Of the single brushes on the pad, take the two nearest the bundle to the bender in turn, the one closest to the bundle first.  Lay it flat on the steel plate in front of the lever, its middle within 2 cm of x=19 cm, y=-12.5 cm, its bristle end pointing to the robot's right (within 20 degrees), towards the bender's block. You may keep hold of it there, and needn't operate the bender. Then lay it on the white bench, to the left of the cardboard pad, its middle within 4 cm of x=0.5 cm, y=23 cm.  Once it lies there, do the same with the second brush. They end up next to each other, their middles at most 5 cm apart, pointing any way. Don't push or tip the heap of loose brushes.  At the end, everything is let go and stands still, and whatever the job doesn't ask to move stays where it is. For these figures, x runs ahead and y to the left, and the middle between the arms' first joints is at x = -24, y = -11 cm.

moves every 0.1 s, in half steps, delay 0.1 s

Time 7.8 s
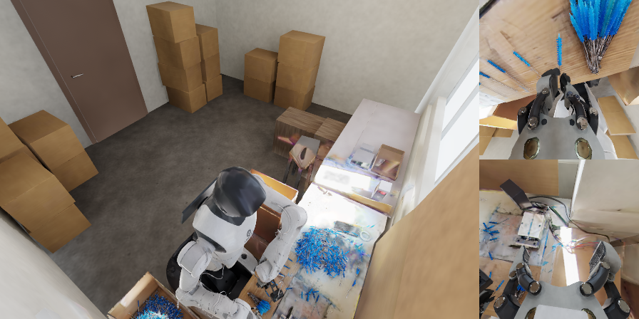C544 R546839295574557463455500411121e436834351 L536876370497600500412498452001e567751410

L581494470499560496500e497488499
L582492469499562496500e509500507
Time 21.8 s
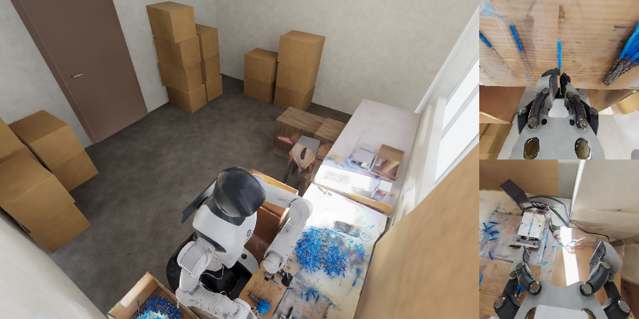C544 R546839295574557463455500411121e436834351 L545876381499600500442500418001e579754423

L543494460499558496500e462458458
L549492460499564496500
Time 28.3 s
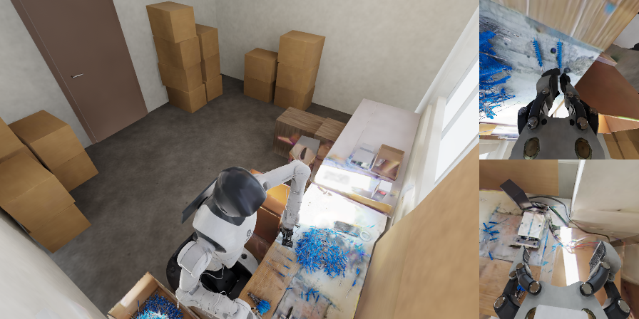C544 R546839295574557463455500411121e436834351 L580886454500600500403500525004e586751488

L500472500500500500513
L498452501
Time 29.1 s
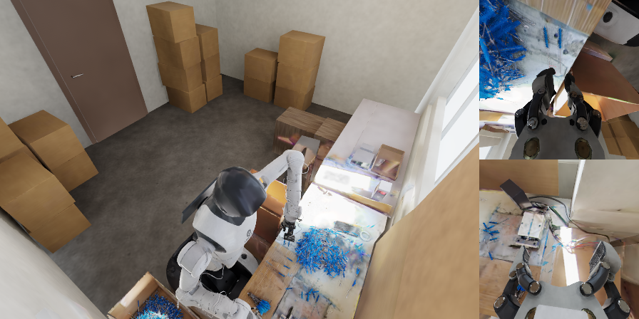C544 R546839295574557463455500411121e436834351 L580867454500600500403500525017e577739500

hold
hold
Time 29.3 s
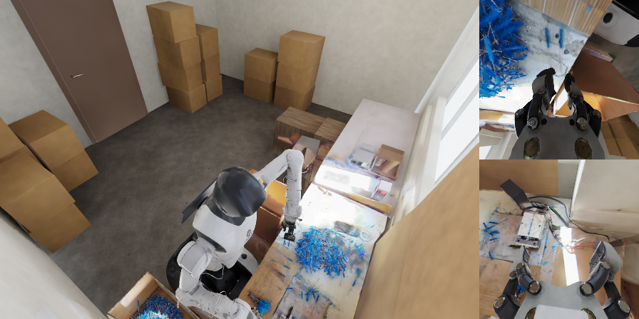C544 R546839295574557463455500411121e436834351 L580866454500600500403500525017e577739501

hold
hold
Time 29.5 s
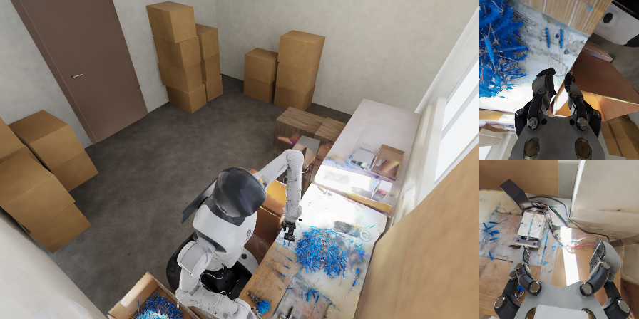C544 R546839295574557463455500411121e436834351 L580866454500600500403500525017e577739501

hold
hold
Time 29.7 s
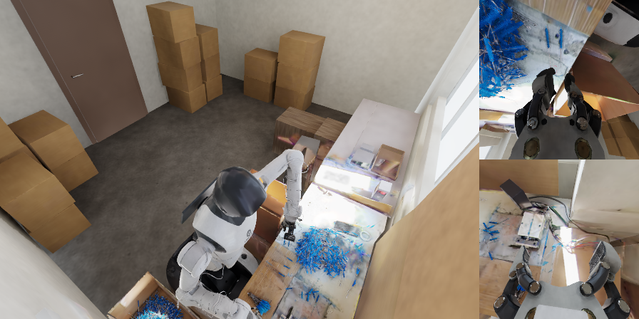C544 R546839295574557463455500411121e436834351 L580866454500600500403500525017e577739501

hold
hold
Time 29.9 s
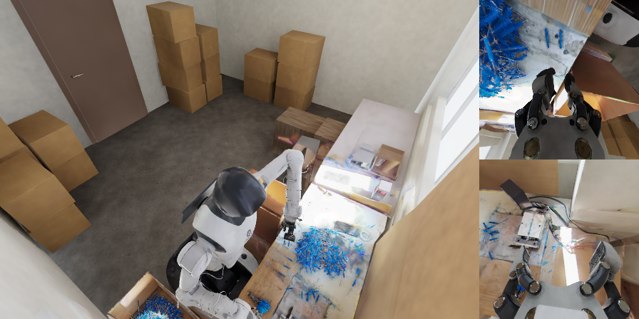C544 R546839295574557463455500411121e436834351 L580866454500600500403500525017e577739501

hold
hold
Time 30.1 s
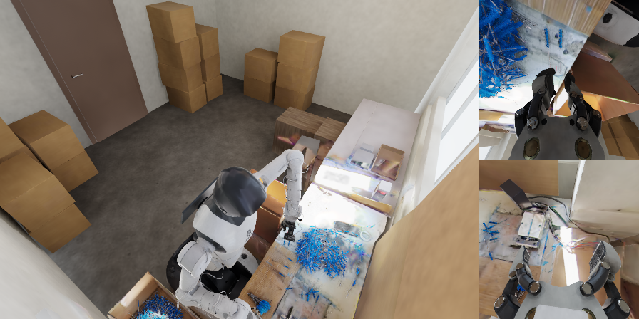C544 R546839295574557463455500411121e436834351 L580866454500600500403500525017e577739501

hold
hold
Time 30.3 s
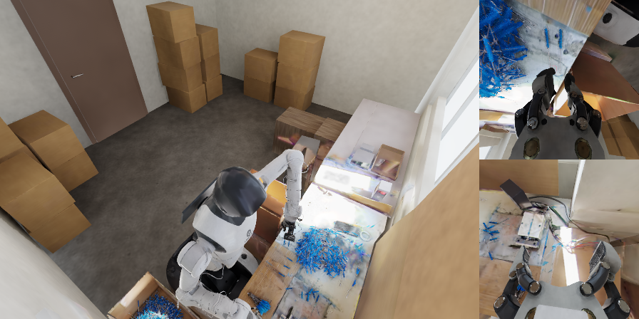C544 R546839295574557463455500411121e436834351 L580866454500600500403500525017e577739501

done
